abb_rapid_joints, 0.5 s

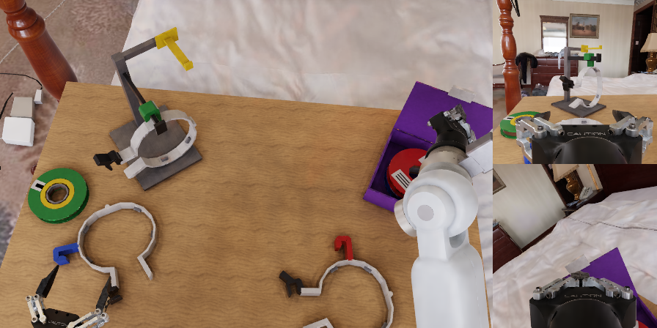R joints -25 65 16 96 77 -25 62, 725 -343 346, 88 -27 -38, -43 -77 -46, 1. L joints 119 -75 -46 -132 -23 -10 4, 347 288 217, 99 -6 -10, -6 -100 4, 101. Camera 154 -41 1076, 47 8 -88, 16 -99 0
T_ROB_R: MoveAbsJ [-25.2,64.8,16.2,96.4,76.6,-24.7,62.4], vmax, fine, tool0;
T_ROB_R: g_MoveTo 1.4;
T_ROB_L: MoveAbsJ [118.8,-74.8,-45.7,-132.1,-22.8,-9.6,3.8], vmax, fine, tool0;
T_ROB_L: g_MoveTo 101.0;

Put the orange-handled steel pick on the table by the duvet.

T_ROB_R: MoveAbsJ [-35.2,47.7,15.1,113.0,91.9,-35.6,62.9], vmax, fine, tool0;
T_ROB_R: g_MoveTo 20.9;
